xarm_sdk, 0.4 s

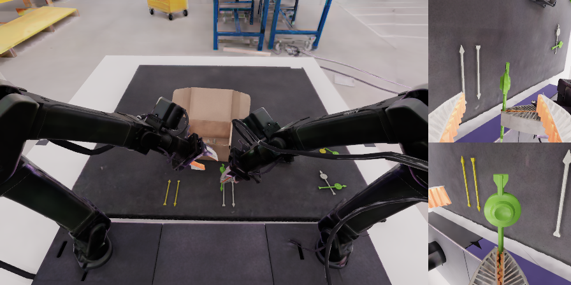R 179 -30 102, 1 67 -74, -6 -74 -67, 2. L 220 18 129, 16 -73 -67, -1 -67 74, 53. Camera -220 2 629, 72 0 -69, 0 -100 0
right.set_servo_cartesian([179.3, -29.9, 102.2, -138.0, 1.9, -3.3])
right.set_gripper_position(17)
left.set_servo_cartesian([219.8, 18.4, 128.6, 132.1, -6.3, 6.4])
left.set_gripper_position(498)

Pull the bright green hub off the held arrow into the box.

right.set_servo_cartesian([180.3, -27.0, 105.3, -136.9, 0.9, -2.2])
right.set_gripper_position(0)
left.set_servo_cartesian([219.7, 18.5, 128.4, 132.0, -6.3, 6.4])
left.set_gripper_position(508)
